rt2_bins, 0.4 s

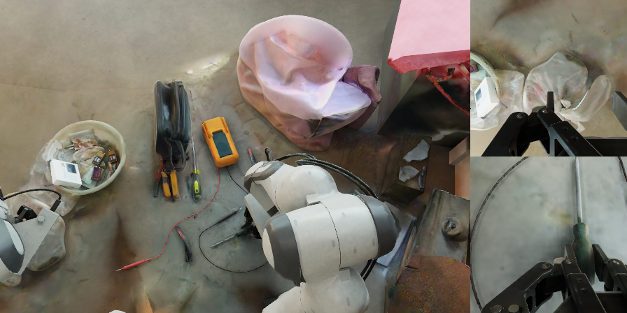R 280 -171 18, -12 56 -82, 97 22 0, 24. L 284 382 342, 6 8 -99, -81 59 0, 63. Camera -10 -74 1315, 39 -8 -92, -20 -98 0

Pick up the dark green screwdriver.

0 126 128 128 128 129 128 228 128 128 128 128 128 128 74
